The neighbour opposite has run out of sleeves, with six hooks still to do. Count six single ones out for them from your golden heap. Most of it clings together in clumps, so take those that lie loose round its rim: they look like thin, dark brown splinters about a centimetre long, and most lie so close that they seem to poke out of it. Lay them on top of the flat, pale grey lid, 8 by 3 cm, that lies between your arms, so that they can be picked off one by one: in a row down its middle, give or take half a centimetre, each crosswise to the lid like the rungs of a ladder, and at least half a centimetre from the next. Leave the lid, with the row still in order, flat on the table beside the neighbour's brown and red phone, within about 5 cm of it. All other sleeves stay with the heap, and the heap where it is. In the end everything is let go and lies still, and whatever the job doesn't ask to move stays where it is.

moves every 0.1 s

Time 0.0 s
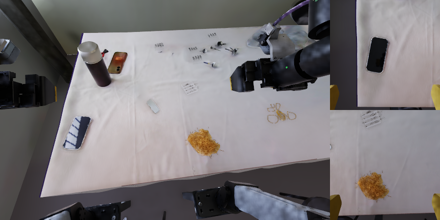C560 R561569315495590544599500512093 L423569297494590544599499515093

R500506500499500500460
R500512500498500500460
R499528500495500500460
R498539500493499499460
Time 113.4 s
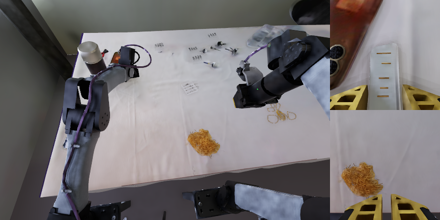C560 R567595316496597524599500514005 L455642397484568571597499523031

L498506494496500501500
L498505495496499501500
L498505495496499501500
L499505495497499501500
L499505495497500501500
L499505495497500501500
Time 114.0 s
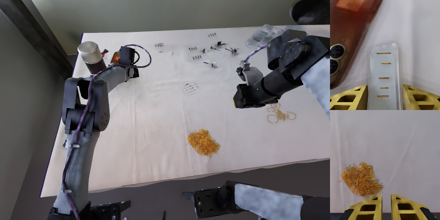C560 R567595316496597524599500514005 L455642396484569571597499523031

L499505496497500501500
L500505497
L500504497
L500504498
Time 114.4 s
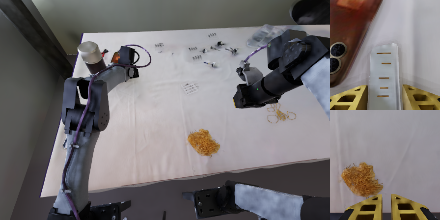C560 R567595316496597524599500514005 L455642396484569570597499523031

L500504498
L500504498
L500504498
L500504499
L500504499
L500504498
L500504499
L500504499
L500504499
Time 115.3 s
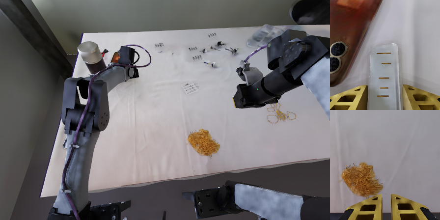C560 R567595316496597524599500514005 L455642396484570570597500523031

L500502499499500500527
L500500500499500500527
L501496504501500500516
L507496505
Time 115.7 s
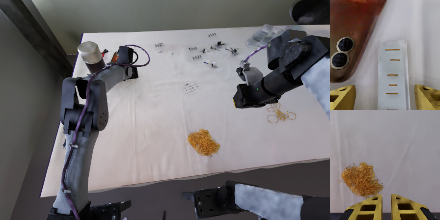C560 R567595316496597524599500514005 L453643394482572567597501524057

L508490505
L508484506503501499500
L508476507504501499500
L508467507505501499500
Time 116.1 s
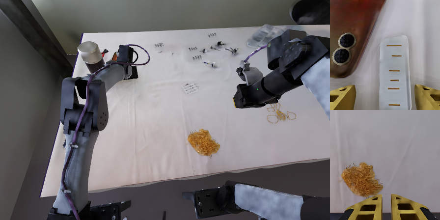C560 R567595316496597524599500514005 L452643393482574564597502524057

L509456506506501499500
L510446505508501499500
L513435500509501499500
L516425498513501498500
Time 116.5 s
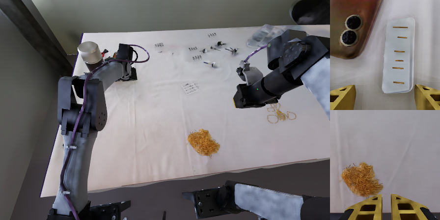C560 R567595316496597524599500514005 L452643386481581555597506524057

L519416496517501498500
L520409497521501497500
L522411504524501497500
L524417510524500497500
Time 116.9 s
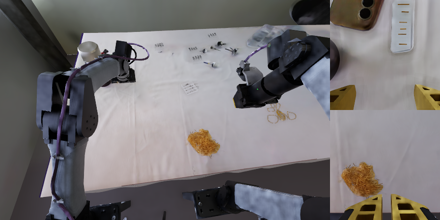C560 R567595316496597524599500514005 L453634375481583552597508522057

L521429520524500497500
L516440525523499496500
L513446526522498496500
L512445527523498496500
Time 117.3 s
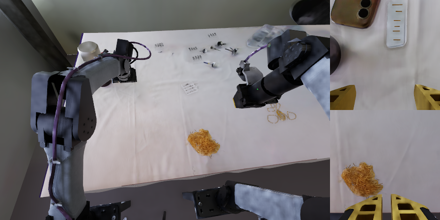C560 R567595316496597524599500514005 L455632374482583552597508522057

L512443529523498496500
L512442530524499496500
L512443530523499497500
L511450529522499497500
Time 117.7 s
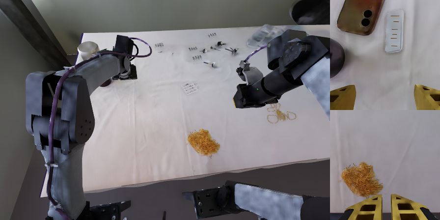C560 R567595316496597524599500514005 L456625375481580557597506523057

L508464527518499497500
L505478524514500497500
L502486520511500498500
L501490516509500499500
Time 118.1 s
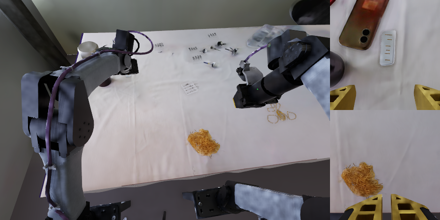C560 R567595316496597524599500514005 L457619379482574564597503524057

L501493513506500499500
L501496509504500499500
L500500505
L501506501
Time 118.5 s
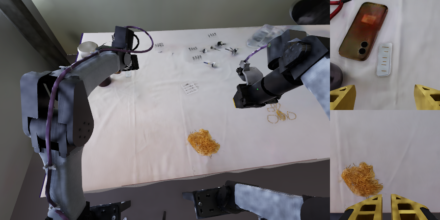C560 R567595316496597524599500514005 L458615382483570569597500524057

L500509499
L500510498
L500510498
L501510498
L500510498
L500509498
L500509498
L500509498
L500508498
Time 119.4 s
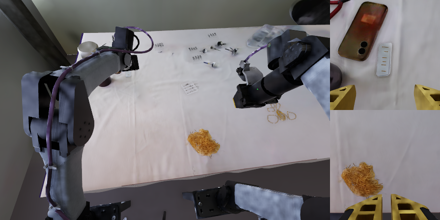C560 R567595316496597524599500514005 L458616382483570569597500524057

L500506498
L501504498
L500502498
L500502498
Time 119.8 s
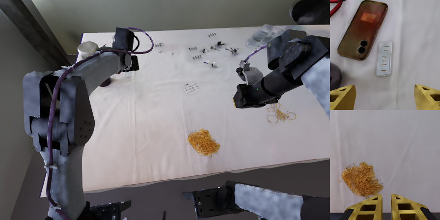C560 R567595316496597524599500514005 L458617382483571569597500524057

L500502498
L501502498
L500502498
L500502498
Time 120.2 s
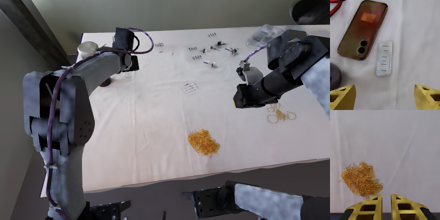C560 R567595316496597524599500514005 L458617382483571569597500524057

done
